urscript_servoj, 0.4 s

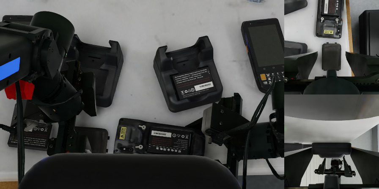R joints 5 136 61 8 -61 -65, 375 -67 16, 12 89 -45, -99 13 -1, 68. L joints -12 127 82 -43 19 -100, 384 100 50, -2 -34 -94, -100 5 1, 66. Camera -9 4 849, 50 1 -87, 2 -100 0
servoj([0.0814, 2.3815, 1.0617, 0.1463, -1.0676, -1.1385]) # right
rq_move(49) # right
servoj([-0.2153, 2.2083, 1.4386, -0.7527, 0.3296, -1.7517]) # left
rq_move(53) # left

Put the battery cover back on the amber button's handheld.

rq_move(172) # right
servoj([-0.1761, 2.2208, 1.4033, -0.7021, 0.3765, -1.6989]) # left
rq_move(50) # left
